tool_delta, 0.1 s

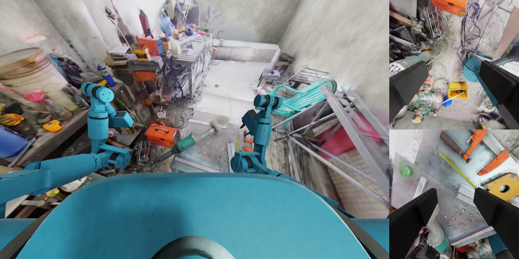R 349 626 445, -9 98 16, 36 18 -91, 54. L -428 560 395, -1 100 0, 100 1 -1, 72. Base. Camera 796, 0 81 59, 100 0 0

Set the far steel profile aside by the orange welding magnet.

R495459532498493518496 L500500500500500500500 B500500500
